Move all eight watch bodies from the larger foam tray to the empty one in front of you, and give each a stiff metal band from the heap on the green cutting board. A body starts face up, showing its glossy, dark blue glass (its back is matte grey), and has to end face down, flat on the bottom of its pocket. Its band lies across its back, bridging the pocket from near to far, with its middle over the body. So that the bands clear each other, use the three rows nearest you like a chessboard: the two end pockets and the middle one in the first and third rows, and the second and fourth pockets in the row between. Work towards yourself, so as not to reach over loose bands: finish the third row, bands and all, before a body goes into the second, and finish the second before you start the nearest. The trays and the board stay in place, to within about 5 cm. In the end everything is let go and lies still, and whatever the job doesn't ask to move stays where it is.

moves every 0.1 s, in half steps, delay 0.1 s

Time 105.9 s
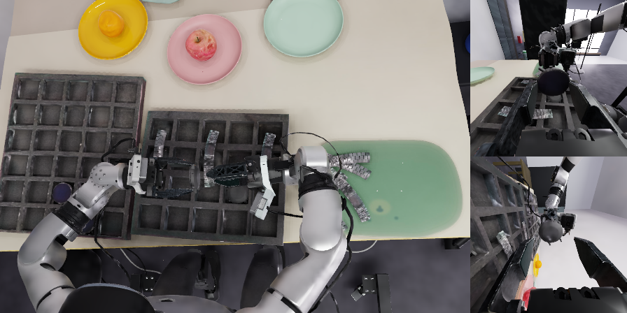C575 R460682285401501489499400503064e511661258 L452683286600503500500497400047e385669248

L502490500
L500494500
hold
hold
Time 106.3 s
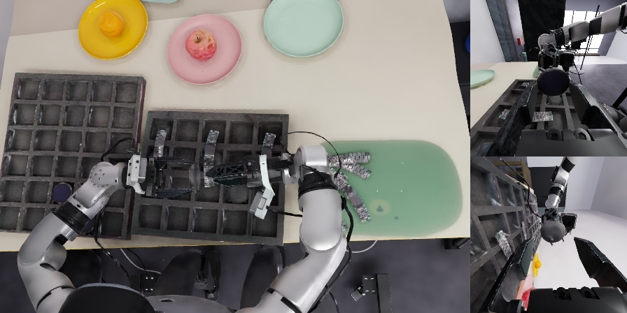C575 R460682285401501489499400502064e510660258 L453682286600502499500498400047e385669248

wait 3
R478500501
R454498503
R452492503
R464492500
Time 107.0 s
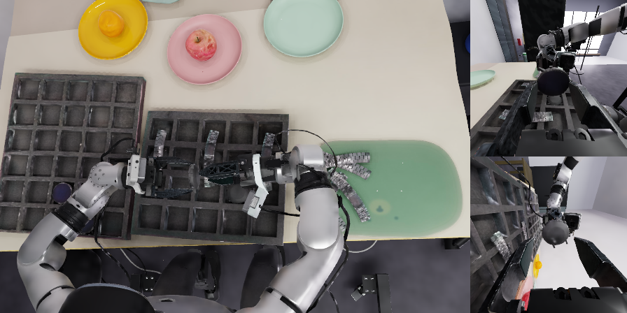C575 R454682286401503489497400502064e509661259 L452682286600502499500498400047e385668248

R480496499
R486498499
R492498500
R496500498
